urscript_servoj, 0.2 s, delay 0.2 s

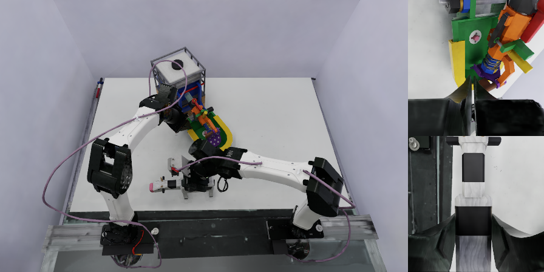R joints 63 96 71 -27 -21 -22, 146 84 131, -4 67 -74, 100 5 -2, 44. L joints -22 104 84 -39 12 -63, 385 88 145, 39 -37 -84, 51 -67 54, 0. Camera -169 60 981, 52 -3 -86, -3 -100 2
servoj([1.0962, 1.6830, 1.2402, -0.4716, -0.3683, -0.3802]) # right
rq_move(134) # right
servoj([-0.3895, 1.8115, 1.4602, -0.6879, 0.2041, -1.1066]) # left
rq_move(255) # left

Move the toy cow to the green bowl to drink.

servoj([1.0940, 1.6470, 1.2358, -0.4559, -0.3757, -0.3849]) # right
rq_move(255) # right
